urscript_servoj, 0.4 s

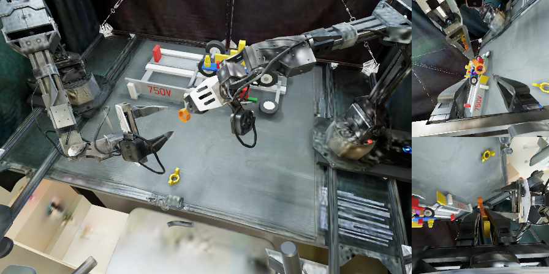R joints 26 0 8 -22 50 -111, -148 -13 231, 3 59 -81, -85 45 29, 8. L joints -51 27 5 77 92 -65, -182 46 201, 72 -67 -16, -46 -29 -84, 58. Camera -563 -161 708, 57 15 -81, 25 -97 -1
servoj([0.4514, -0.0056, 0.1451, -0.3898, 0.8811, -1.9346]) # right
rq_move(221) # right
servoj([-0.8835, 0.4704, 0.0827, 1.3520, 1.5990, -1.1328]) # left
rq_move(6) # left

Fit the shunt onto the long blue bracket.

servoj([0.4535, -0.0046, 0.1498, -0.3919, 0.8804, -1.9324]) # right
rq_move(255) # right
servoj([-0.8944, 0.4683, 0.0805, 1.3441, 1.6098, -1.1222]) # left
rq_move(2) # left
